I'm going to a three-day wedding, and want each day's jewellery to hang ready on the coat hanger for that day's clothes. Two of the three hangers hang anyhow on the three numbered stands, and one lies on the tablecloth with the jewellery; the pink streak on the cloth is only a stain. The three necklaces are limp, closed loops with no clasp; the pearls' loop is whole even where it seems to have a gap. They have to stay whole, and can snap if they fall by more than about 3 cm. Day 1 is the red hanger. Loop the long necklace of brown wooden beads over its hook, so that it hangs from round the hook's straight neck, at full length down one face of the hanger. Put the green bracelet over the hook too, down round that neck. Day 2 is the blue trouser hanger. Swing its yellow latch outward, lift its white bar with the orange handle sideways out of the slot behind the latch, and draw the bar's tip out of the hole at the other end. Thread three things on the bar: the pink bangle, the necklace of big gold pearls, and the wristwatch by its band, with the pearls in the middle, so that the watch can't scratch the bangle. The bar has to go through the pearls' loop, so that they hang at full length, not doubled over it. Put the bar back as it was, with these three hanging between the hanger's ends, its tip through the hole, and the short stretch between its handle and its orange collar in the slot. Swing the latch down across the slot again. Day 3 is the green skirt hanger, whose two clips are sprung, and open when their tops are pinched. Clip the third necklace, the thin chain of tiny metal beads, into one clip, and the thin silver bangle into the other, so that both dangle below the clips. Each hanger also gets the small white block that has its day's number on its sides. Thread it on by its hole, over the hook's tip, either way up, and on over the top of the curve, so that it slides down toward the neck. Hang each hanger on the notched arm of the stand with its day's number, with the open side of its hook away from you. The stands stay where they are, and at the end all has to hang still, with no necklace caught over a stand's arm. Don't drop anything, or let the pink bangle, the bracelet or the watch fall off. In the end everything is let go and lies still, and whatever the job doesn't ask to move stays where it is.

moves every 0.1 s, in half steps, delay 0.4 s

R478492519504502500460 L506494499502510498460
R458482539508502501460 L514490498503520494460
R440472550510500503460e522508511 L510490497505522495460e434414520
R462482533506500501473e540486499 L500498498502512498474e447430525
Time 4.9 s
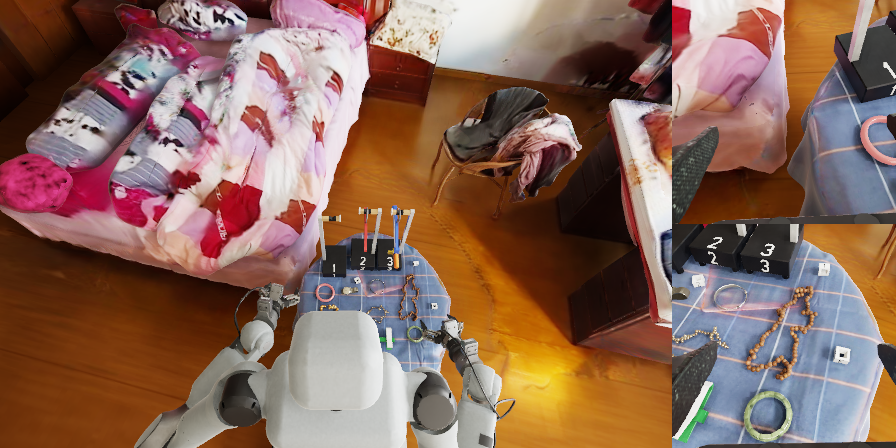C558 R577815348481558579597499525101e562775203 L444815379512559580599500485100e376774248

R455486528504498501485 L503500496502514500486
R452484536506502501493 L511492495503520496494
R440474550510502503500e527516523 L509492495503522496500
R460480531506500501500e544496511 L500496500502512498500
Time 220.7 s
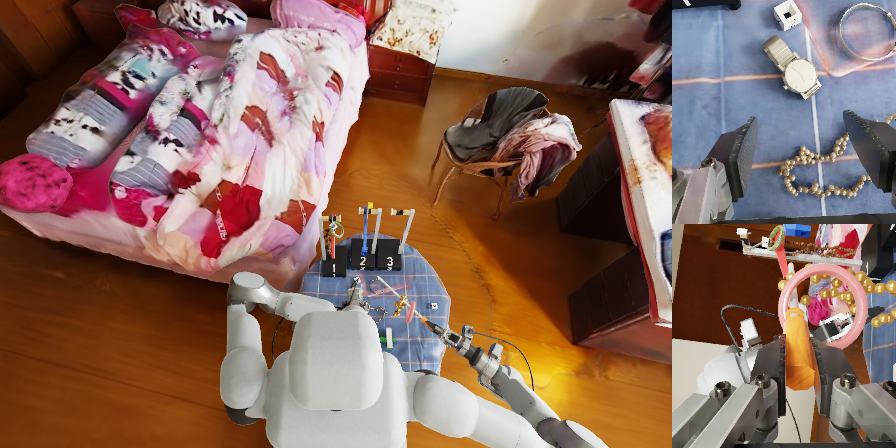C558 R566803339420495559505599515017e626736240 L513845372503586550600495501055e422762350

L510502513
L507504511502496502500
L509506509500494502500
L511506507500494502500e532482512
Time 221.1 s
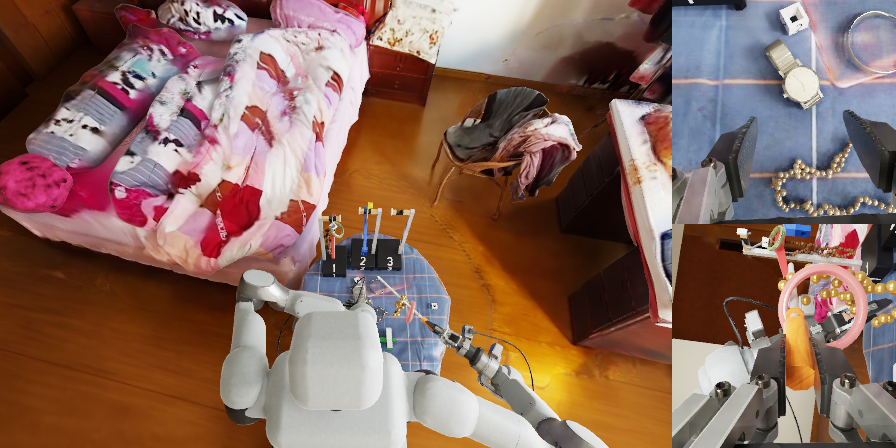C558 R566803339420495559505599515017e626736240 L515847374499587550600497508055e428762351

L506504503e526476515
L505498505
hold
L504500498
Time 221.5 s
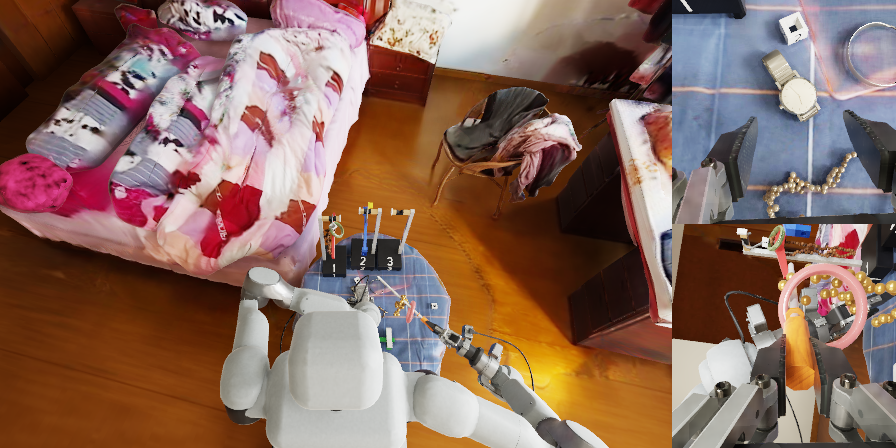C558 R566803339420495559505599515017e626736240 L516849376495587550599498512055e432760353

L506498497
L504498498
hold
hold
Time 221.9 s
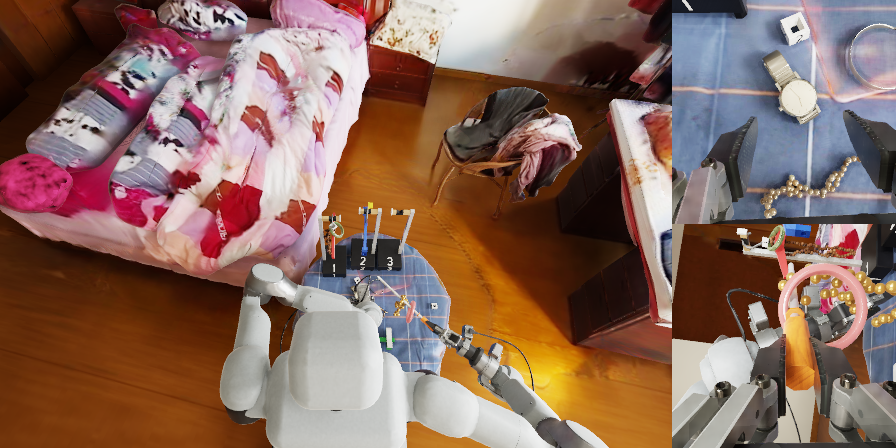C558 R566803339420495559505599515017e626736240 L516849377495586551599499512055e434757354

hold
L499516510
L498532518498500502500
L496528513
L497526510
L499526512e510500501
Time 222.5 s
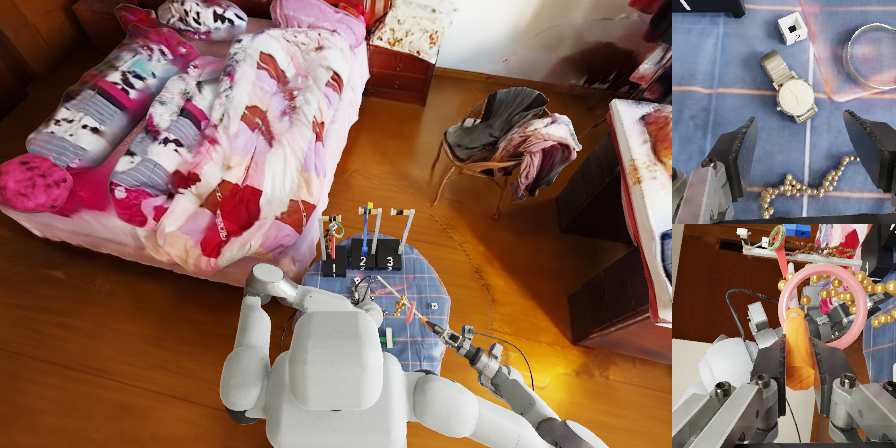C558 R566803339420495559505599515017e626736240 L517849377496586551599498511055e434758354

L496528513e510500501
L497514510
L499512508
L499514506
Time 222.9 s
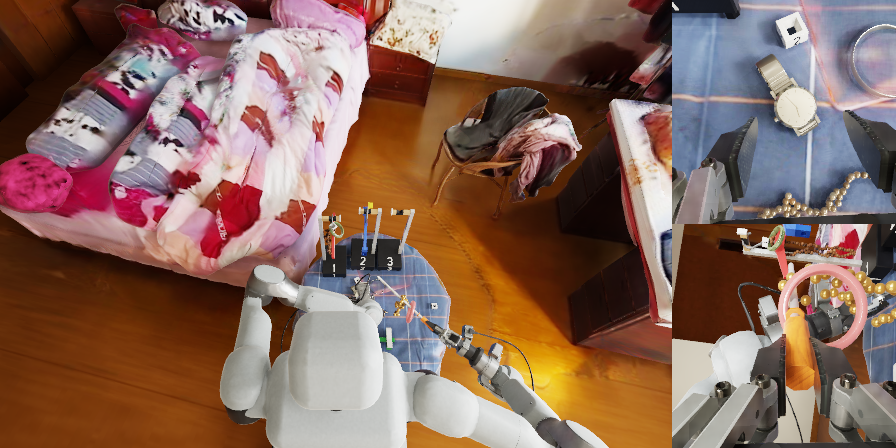C558 R566803339420495559505599515017e626736240 L517855380495587550599499512055e435759354

L497518506
L499518506
L499518506
L499516504
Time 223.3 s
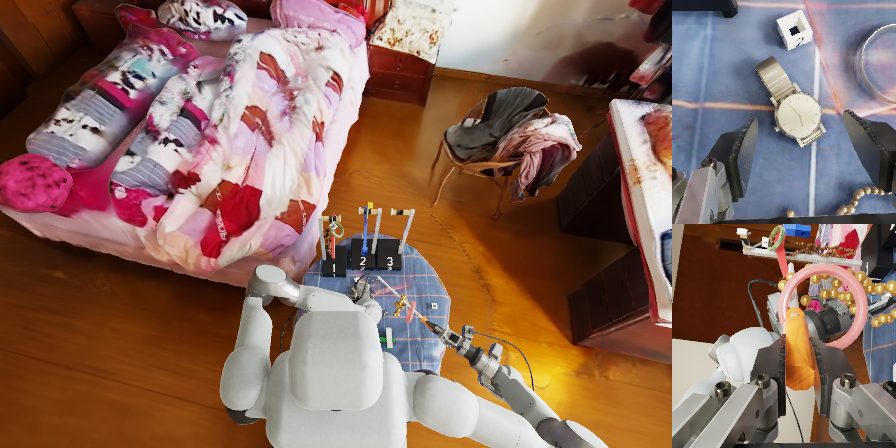C558 R566803339420495559505599515017e626736240 L516857382494586550599499512055e435759354

L500510502
L500506500500500502473
L502504498500500502473
L500502498500500500480
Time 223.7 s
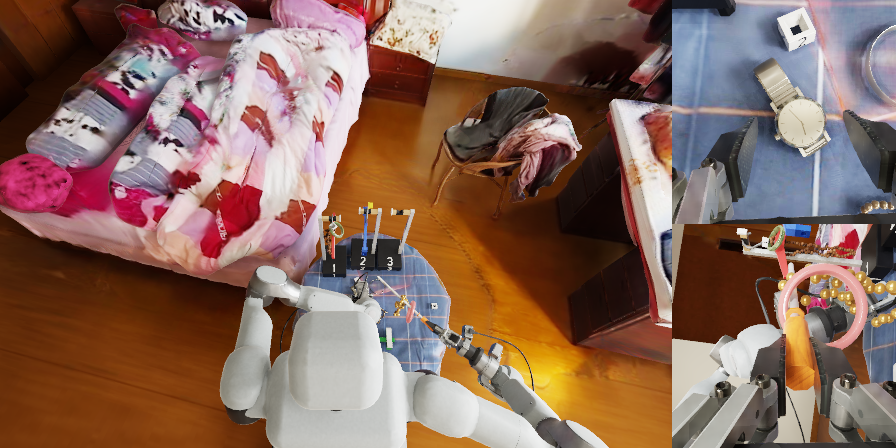C558 R566803339420495559505599515017e626736240 L516860384494586550599500512055e436760353

L500502498500500500492
L500502498500500500492
L498502500500500500492
hold
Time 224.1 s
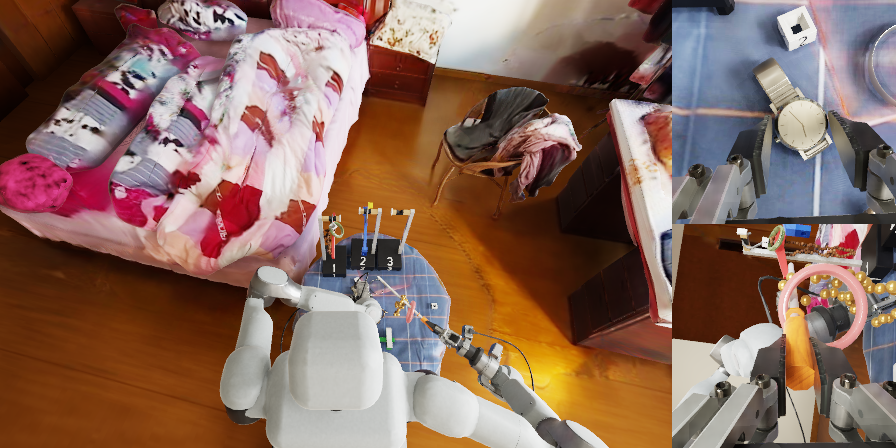C558 R566803339420495559505599515017e626736240 L516860384494586550599500512037e436759354

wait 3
L500456498502502500490
L500410498504506500490
L508406501514518496490
L508432499522526495490
L501462490524530497490
L501468490524532495490
L499470490522530497490
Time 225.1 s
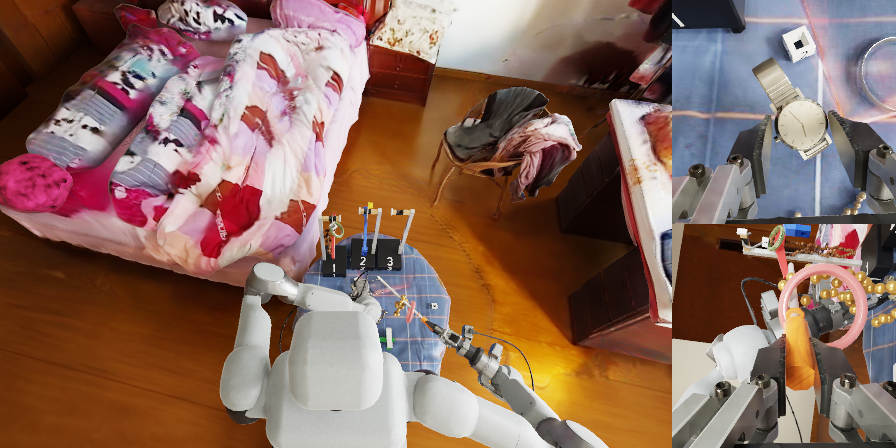C558 R566803339420495559505599515017e626736240 L517848384497584555600499507037e433755355

L497470492524530497490
L503468494524530497490e461492495
L497472494522528499490e457496491
L499472492522528497490
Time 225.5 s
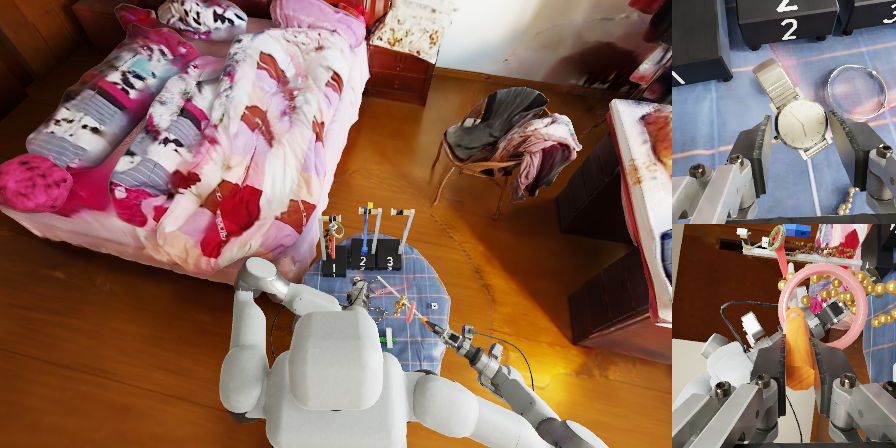C558 R566803339420495559505599515017e626736240 L517841383512573567599497485037e427749356

L499472492524530497490
L498470498524530499490
L498470498524528499490e459484491
L498468502524528499490e456486489
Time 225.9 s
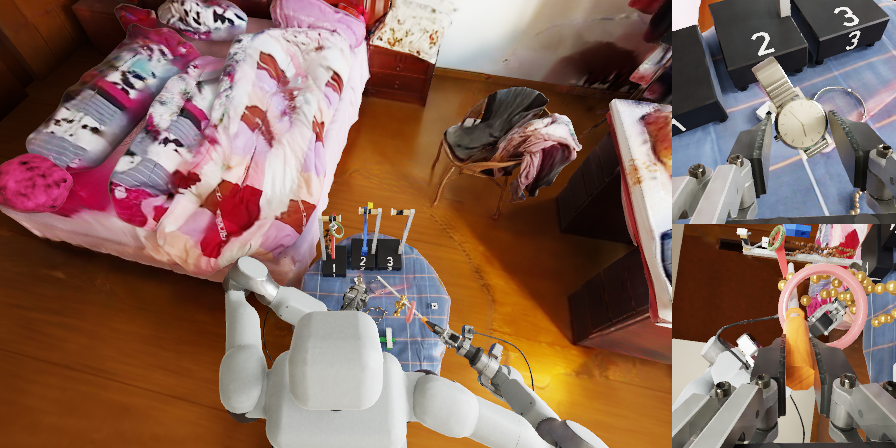C558 R566803339420495559505599515017e626736240 L518833382532558575592499461037e419746356

L496472500522528499490
L498470502524528499490
L497466504526528499490
L497468506526528499490
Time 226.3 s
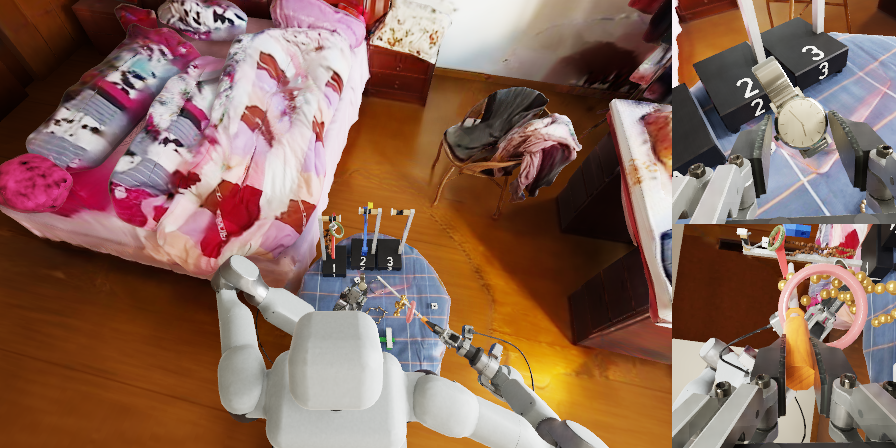C558 R566803339420495559505599515017e626736240 L519827382547546576583505445037e413742355

L495468511524526501490
L497468510526526501490
L499464512526526499490e466480488
L496468513526526499490e464484484
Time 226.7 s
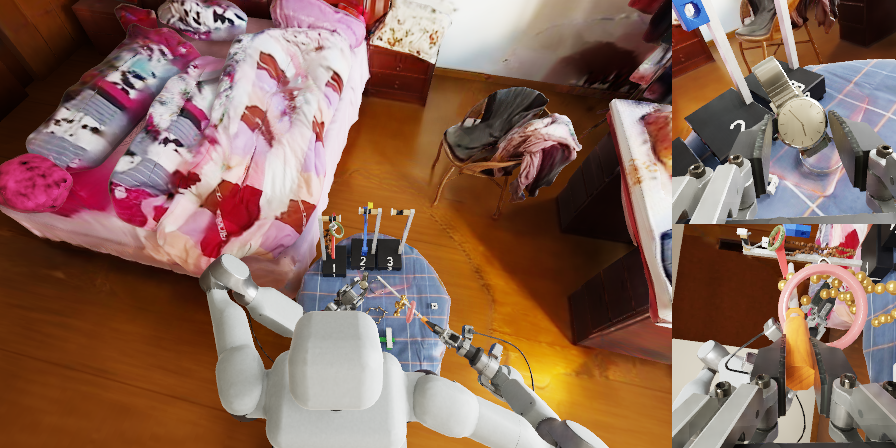C558 R566803339420495559505599515017e626736240 L520821382564532570570515430037e407737354

L496464517526526499490
L503476510518518500490
L505484505512510501490
L509490493508508501490e487510492
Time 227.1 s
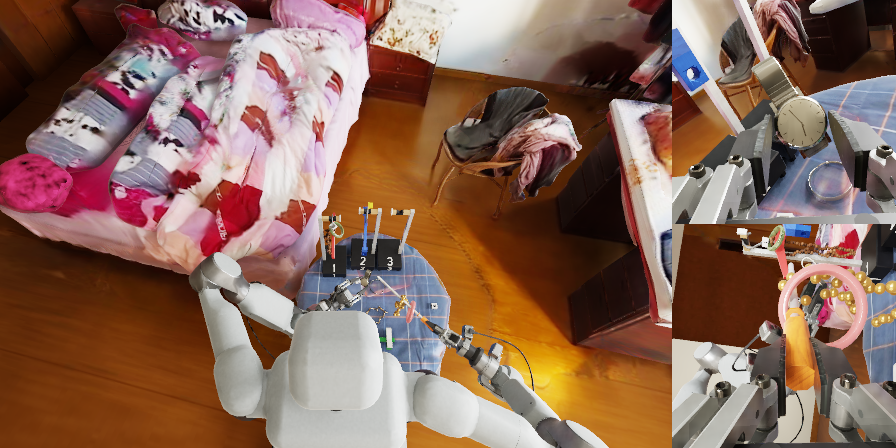C558 R566803339420495559505599515017e626736240 L521814382577519561555528421037e402732352

L511490493508506499490e485512492
L510490497506504497490
L511492495506506499490
L510492497504506500490
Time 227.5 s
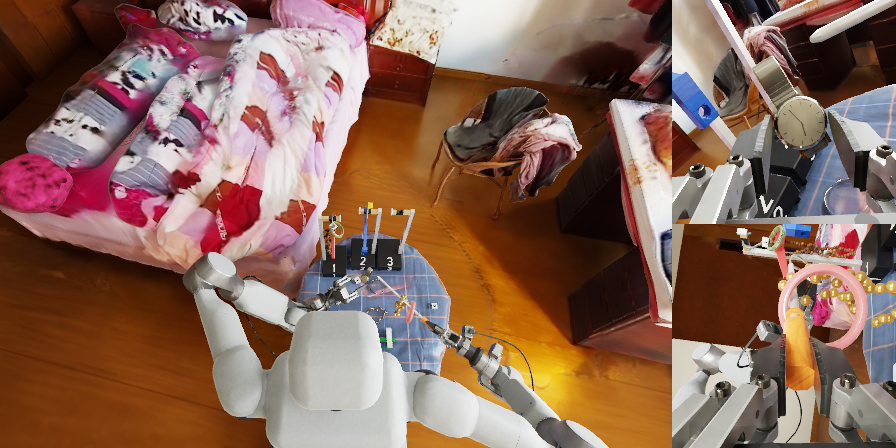C558 R566803339420495559505599515017e626736240 L522810382584513553546536419037e400731351

L506494499
L502496502e493504495
L502496500e493506495
L500496502
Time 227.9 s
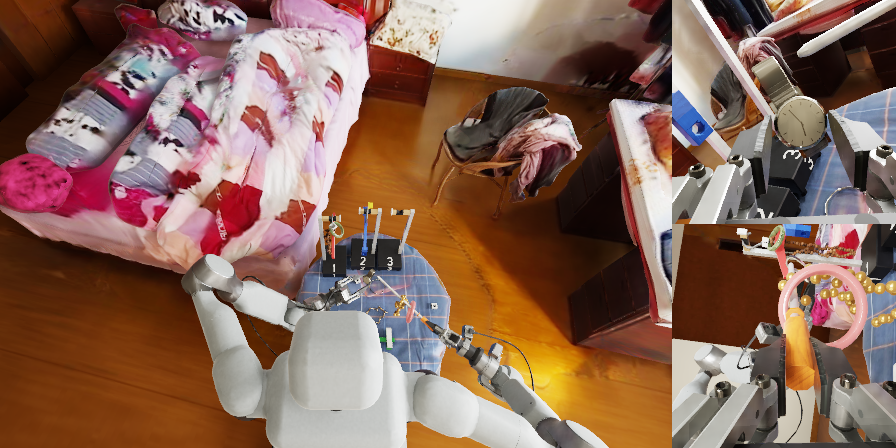C558 R566803339420495559505599515017e626736240 L524809381585512551544538419037e398732350

hold
hold
hold
hold
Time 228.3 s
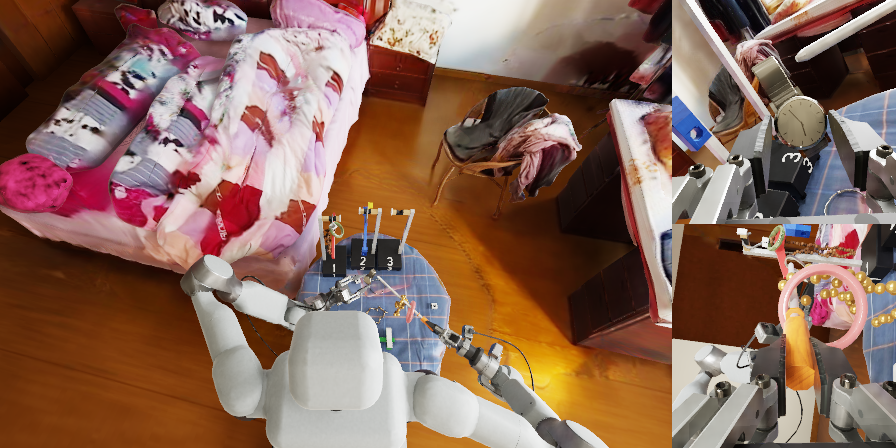C558 R566803339420495559505599515017e626736240 L524809381585511551543539419037e398732350

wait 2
L506500497500502504490
L509500495499504506490
L515496490
L518498486
L522500481
L522502479e506520501
L521500477e506520499
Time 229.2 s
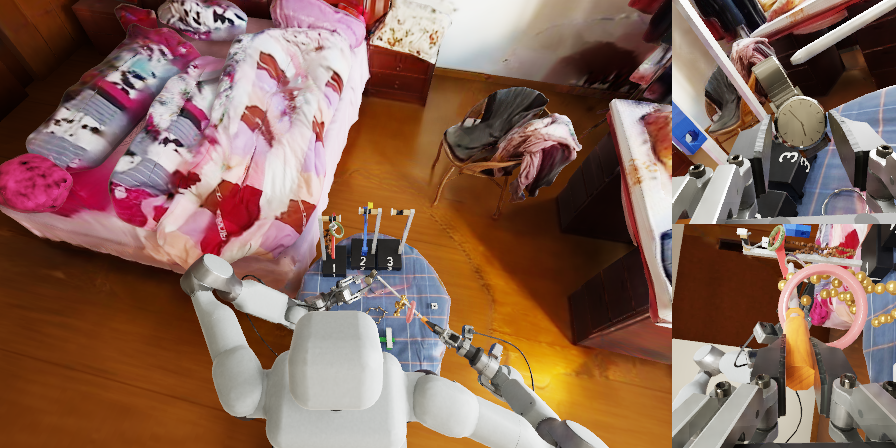C558 R566803339420495559505599515017e626736240 L525809380586514549541539418037e399731350

L520500479
L526502479505500493490
L533502474512502486490
L533510472512502484490
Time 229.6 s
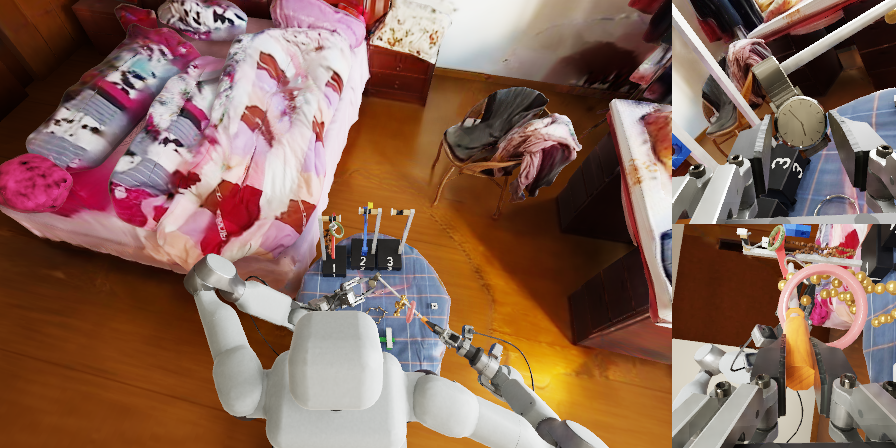C558 R566803339420495559505599515017e626736240 L529809377586514549541540418037e401734351

L531512476512500486490
L532512478512500486490
L530510480510502487490
L521508487507500491490
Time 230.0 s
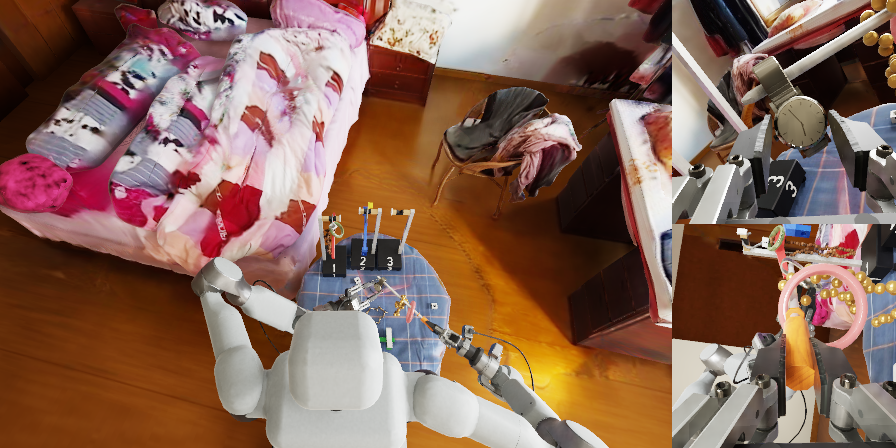C558 R566803339420495559505599515017e626736240 L534809372587504549543542420037e404742351

L517506490507500493490
L517504490507500493490
L515506490505500493490e509532489
L515504490505502493490e504530487
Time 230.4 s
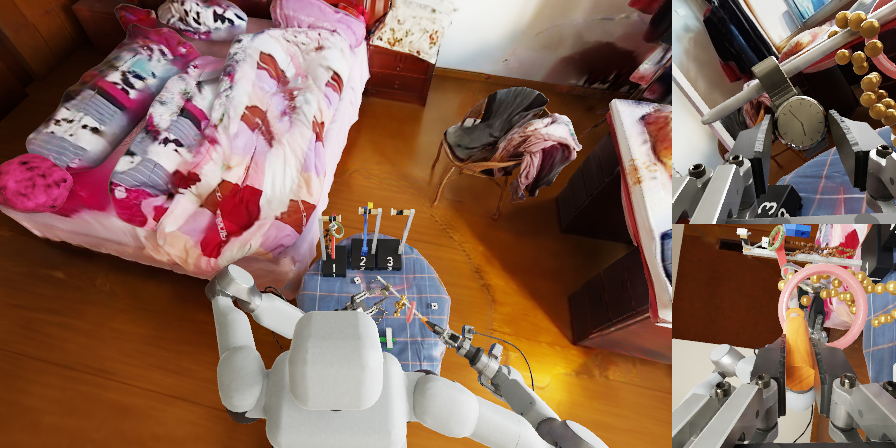C558 R566803339420495559505599515017e626736240 L540810368587492549547545424037e410753350

L513504492503500496490
L510506497505500495490
L512506497507502493490
L506508501
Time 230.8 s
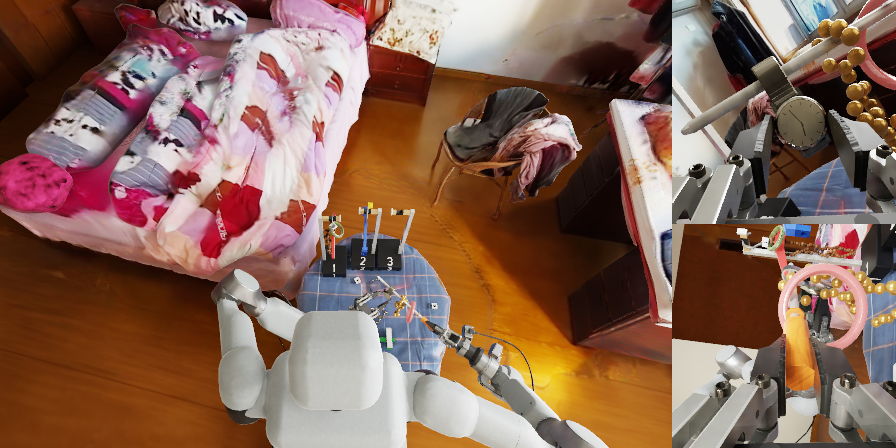C558 R566803339420495559505599515017e626736240 L542811366587486548548546425037e413758349

L502504502
hold
hold
hold
